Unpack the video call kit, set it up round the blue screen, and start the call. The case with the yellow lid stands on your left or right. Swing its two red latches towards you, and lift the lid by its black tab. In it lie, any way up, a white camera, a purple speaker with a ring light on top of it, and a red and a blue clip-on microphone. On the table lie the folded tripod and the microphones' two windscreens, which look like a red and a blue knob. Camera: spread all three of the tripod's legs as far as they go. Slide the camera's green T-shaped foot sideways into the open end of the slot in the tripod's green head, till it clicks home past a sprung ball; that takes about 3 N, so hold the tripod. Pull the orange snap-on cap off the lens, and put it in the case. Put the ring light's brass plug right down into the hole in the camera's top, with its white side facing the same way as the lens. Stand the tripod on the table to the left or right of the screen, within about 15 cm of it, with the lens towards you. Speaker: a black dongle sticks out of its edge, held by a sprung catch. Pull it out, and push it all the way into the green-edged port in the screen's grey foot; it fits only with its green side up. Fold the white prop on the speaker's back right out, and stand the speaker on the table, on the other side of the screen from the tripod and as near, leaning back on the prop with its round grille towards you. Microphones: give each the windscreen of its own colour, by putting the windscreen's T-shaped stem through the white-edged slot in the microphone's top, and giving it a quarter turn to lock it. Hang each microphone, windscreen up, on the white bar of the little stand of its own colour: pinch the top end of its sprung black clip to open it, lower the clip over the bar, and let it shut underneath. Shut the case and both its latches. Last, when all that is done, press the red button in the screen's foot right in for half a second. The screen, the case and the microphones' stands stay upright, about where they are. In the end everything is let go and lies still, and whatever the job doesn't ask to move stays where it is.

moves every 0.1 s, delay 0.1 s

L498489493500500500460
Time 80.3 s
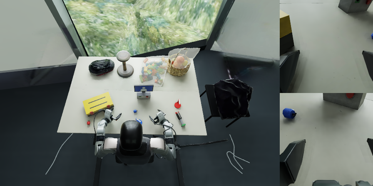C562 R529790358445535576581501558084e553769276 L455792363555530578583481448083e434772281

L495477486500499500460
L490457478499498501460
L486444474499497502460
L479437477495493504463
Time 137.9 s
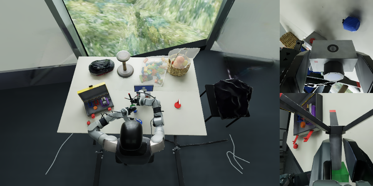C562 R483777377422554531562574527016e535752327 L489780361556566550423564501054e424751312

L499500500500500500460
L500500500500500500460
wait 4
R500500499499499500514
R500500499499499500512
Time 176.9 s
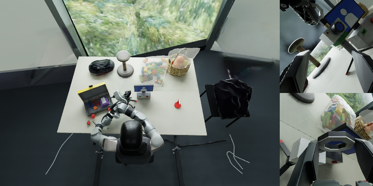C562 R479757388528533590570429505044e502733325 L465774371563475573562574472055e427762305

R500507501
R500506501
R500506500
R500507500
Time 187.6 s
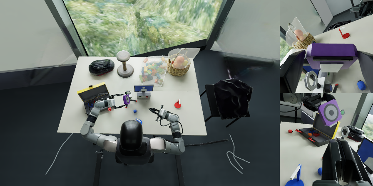C562 R516745349407490536538475589000e565759286 L478736360597504522518542411068e418741307

R481489494511483504500 L537477470460525471490
R483492495509486504500 L533483473466524478490
R486494495507489503500 L528489477472521484490
R492497497503493502500 L516495487484513491490
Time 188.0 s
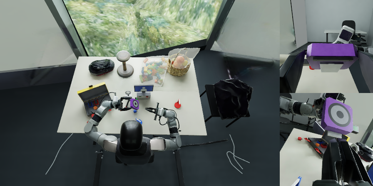C562 R510741347403481517523465591000e562762294 L490728351597477500499496400068e421745311

R496498498501497500500 L507498493492506496490
R498499499 L502500498498502499490
R498498499 L501500498
R498498499
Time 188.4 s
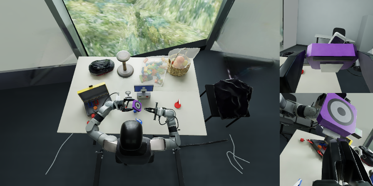C562 R509741346403481513520463591000e561762295 L493728349596472495491486401068e423746313

R498498500
R498498500
hold
hold
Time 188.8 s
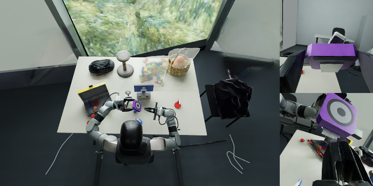C562 R508741346403481513519463591000e561762296 L493728349596472495491486401068e423746313

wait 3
R490500499500499502500
R479501498500498503500
R471507499
R470513499
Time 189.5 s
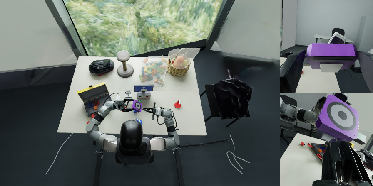C562 R504740346403477511519464591000e559764297 L493728349596472495490486401068e423746313

R469512500
R468509500
R468503501
R470500501
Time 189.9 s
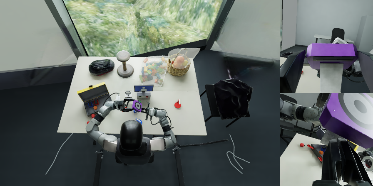C562 R493743347403477511519464591000e554766299 L493728349596472495490486401068e423746313

R481500500
R490501499
R503508498
R512514496
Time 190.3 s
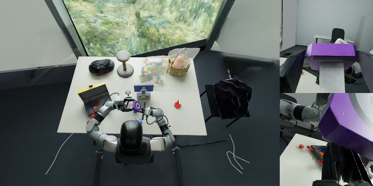C562 R488743347403478511519464591000e552767301 L493727349596471495490486401068e423746313

R511512497
R506505500
hold
hold
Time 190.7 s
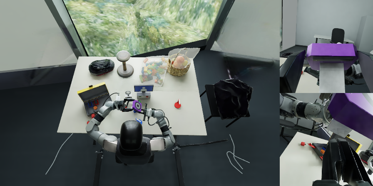C562 R490746346403478511519464591000e553768299 L493727349596471495490486401068e423746313

hold
hold
R507501499504499498529 L490497492509498501490
R513501499508499496529 L480494484518495502490
R520498498523497490520 L474493477531494504490
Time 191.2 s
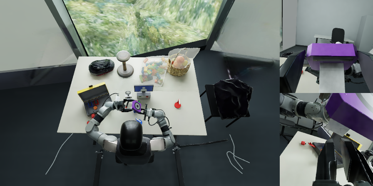C562 R492747346403480510517461591017e553767300 L491728347596472495492489401068e422746311

R522494498537494485500 L475492474539495505490
R521494499545494480500 L481495478539497506490
R518495499547494479500 L486498482536498507490
R515495499547494479500 L491502488532500508490
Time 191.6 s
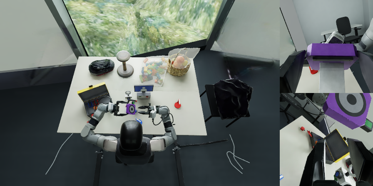C562 R498744345400497497501425566028e556762305 L483726339597480489495529404068e417744304

R514494500547494479500 L493506491530500508490
R513494501547494479500e510470518 L496508495528500508490
R512494502547494479500e512467515 L498509496528501508490
R510495501546493479500 L500511498527502510490
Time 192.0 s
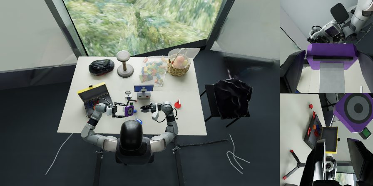C562 R503740344403526496474404513028e558754313 L481728335598492482490560420068e417745304

R508494501545493479500 L502513499527503510490
R509493502546494479500 L506516501528504512490
R509491503547494479500 L509518503529505513490
R509491503546494480500e508473502 L515525507533508516490
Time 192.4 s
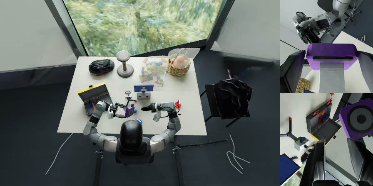C562 R505736344413549509452423458028e560744317 L482731334597510476478581446068e421746309

R508491503544494480500e508474500 L521532509536510520490
R505495502530496485500 L523534512533510519490e519489528
R502498502518497492500 L522533514527508518490e517486523
R502499502507500497500 L513523510514504511490
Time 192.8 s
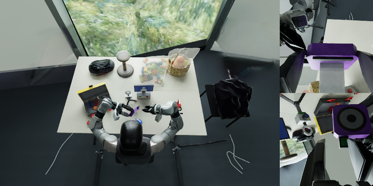C562 R508733344424558528444462426028e562736318 L490740336588539474457589487068e427746319

R501499502503500499500 L506513505505501505490
R501500502 L501505503
R501500503 L500502503
R501500503 L500501502
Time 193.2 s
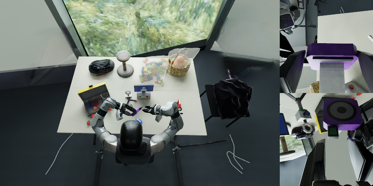C562 R508733344424558530444467424028e562736318 L492744337585547475451587496068e429744321

R501500503 L500501502
R501500502
hold
hold
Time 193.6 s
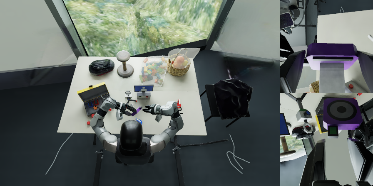C562 R508733344425558530444467424028e561736318 L492744338585547475451587496068e429744321

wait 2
R494504505499501500500
R488508510497501501500
R485511510
R486512509
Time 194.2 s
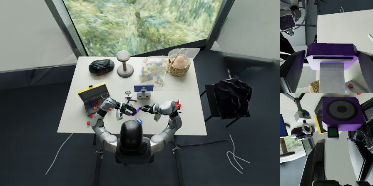C562 R505735346424558529444465425028e560737320 L492744338585547476450587496068e429744321

R492508505e497502502
R497503503e502498499
R501502501
hold
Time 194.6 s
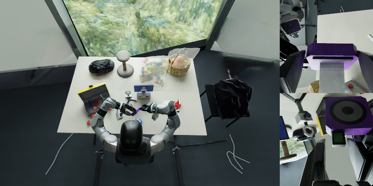C562 R503737348425559530443465426028e558739321 L492744338585547476450587496068e429744321

hold
hold
R500500500500500500472
R500500500500500500472
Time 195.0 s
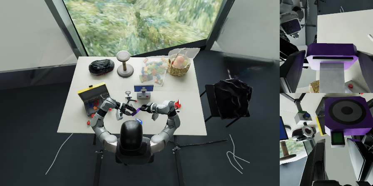C562 R502737348424558529444464426022e558739321 L492744338585547476450587496068e429744321

R501500501500501499484
R500500501500501499484
R500500501501501499484
hold
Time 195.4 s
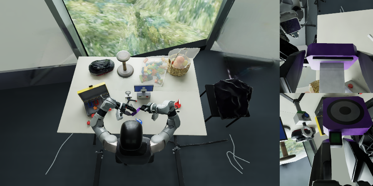C562 R502737348424558529444464426017e558739321 L492744338585547476450587496068e429744321

hold
hold
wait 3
R502496500
R505491500
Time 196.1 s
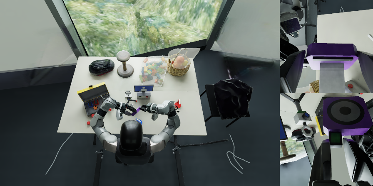C562 R502737348425559530443465426017e558738321 L492744338585547476451587496068e429744321

R509484501
R512479501
R508486500e508480495
R501494496497497502490e505490496
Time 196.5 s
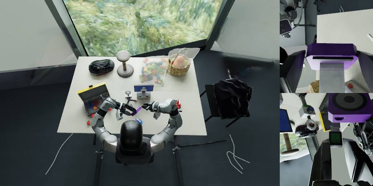C562 R506731349426559533441468426017e560733321 L492745338585548476450587496068e429744321

R499501498497498501490
R499501498
R499500498
R499500498
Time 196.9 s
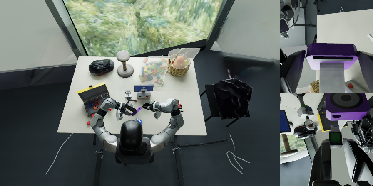C562 R506731348426559531442466426016e561731320 L492745338585548476450587496068e429744321

hold
hold
hold
hold
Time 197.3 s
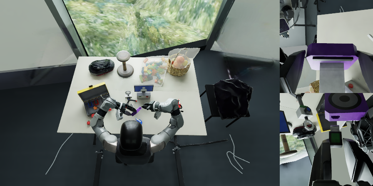C562 R506731348425559530443465426016e561730319 L492744338585547476450587496068e429744321

Re508491492
Re514480483
R502502503e517474477
R499503502e514473475
R501502503e512470473
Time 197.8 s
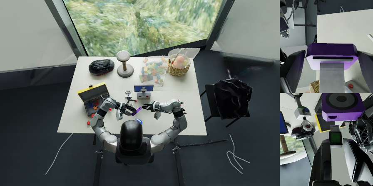C562 R505730347424559528445463425016e565724315 L492744338585547476450587496068e429744321

R505502505502503499490e509467470
R507503507502503499490
R508504506
R506500504
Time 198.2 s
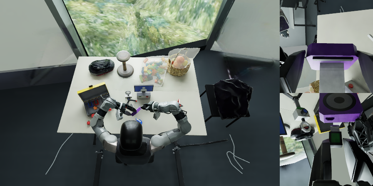C562 R505732347425560527444463426016e567716308 L492744338585547476450587496068e429744321

R505495502503501501490
R502495500
R500498498
R499498498
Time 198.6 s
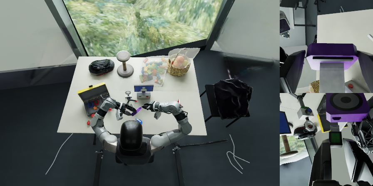C562 R506731348425559530443465426016e568715307 L492744338585547476450587496068e429744321

hold
hold
hold
hold
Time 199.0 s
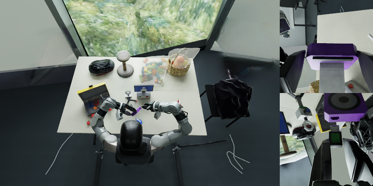C562 R506731348425559529443464426016e568715306 L492744338585547476450587496068e429744321

R500498504497507506490 L500499501496493499490
R499497507493514513490 L499498502493486498490
R496499511487523526490 L495496507488476497490
R493501514484529534490 L493494510486469496490
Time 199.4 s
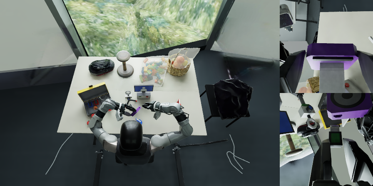C562 R507731350423554536439456434016e569715303 L492744338588544482454587484068e426744317

R492502517482531539490 L487492513484465493490
R491502519483530542490 L484490515484465491490
R494506521482528543490 L478488517484465488490
R497509522482528544490 L474487518484466487490
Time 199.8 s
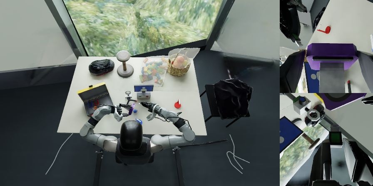C562 R504733356422528556450419469016e572718296 L486743343592536512474582449068e416739303

R499515524480527544490 L468490517484466486490
R500521524479526543490 L465490517485467485490e496473460
R502528525477525542490 L463492515487468484490e498503464
R503532525476524540490 L461487516491469484490
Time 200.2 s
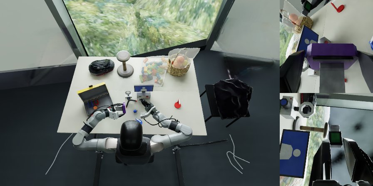C562 R503739364434503575497400502016e571729303 L473746348585531543514565425068e412730288

R504538525474523539490 L457498513490471486490
R504540526473523538490 L457514508485473487490
R504543525471523537490 L460523504484476487490
R503544525471523536490 L464526502483478487490
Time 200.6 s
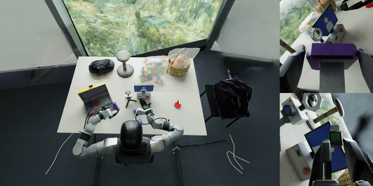C562 R503755372456505590548417528016e562748311 L459747352570524567553545428068e413738277

R503547524470525536490 L471528501483481487490
R503549523470526535490 L475529501483482486490
R503552521471527535490 L482527502483483486490
R503554521472528534490 L487527502483483487490
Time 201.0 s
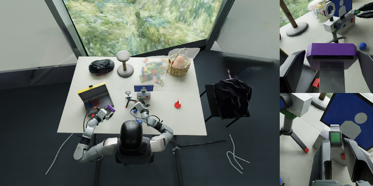C562 R502773380479526594586459530016e548764311 L449755353557527578575520438068e414741271

R502546517477525529490 L494521503485486489490
R502540513482521524490 L500515502488490491490
R501522507491512514490 L502509501493495495490
R499507503497505507490 L502505500497499498490
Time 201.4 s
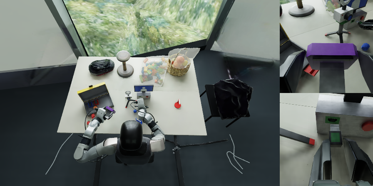C562 R503790385495546588600495508016e536769310 L446761354547533582586500450068e414742271

R497497501 L501503499
R494495500 L501502499
R493495499502498502490
R493494499502498502490
